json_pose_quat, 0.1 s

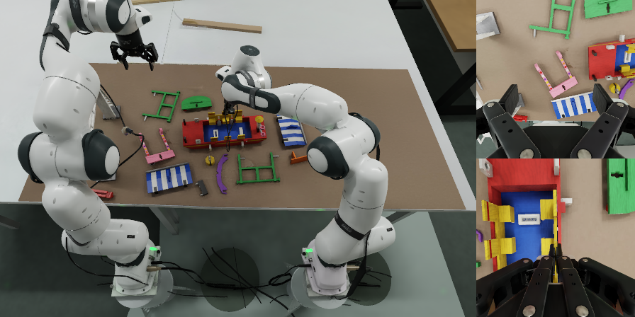R 568 34 103, -4 26 -97, 99 10 -1, 5. L 574 340 349, -5 1 -100, -2 -100 -1, 88. Camera -189 -7 1126, 46 -1 -89, 0 -100 2
{"right": {"position": [0.568, 0.034, 0.103], "rotation": [0.102, -0.665, -0.735, -0.084], "gripper": 0.005}, "left": {"position": [0.574, 0.340, 0.349], "rotation": [0.007, -1.000, 0.009, 0.027], "gripper": 0.088}}

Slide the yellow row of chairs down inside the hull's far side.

{"right": {"position": [0.568, 0.034, 0.099], "rotation": [0.103, -0.662, -0.737, -0.085], "gripper": 0.000}}
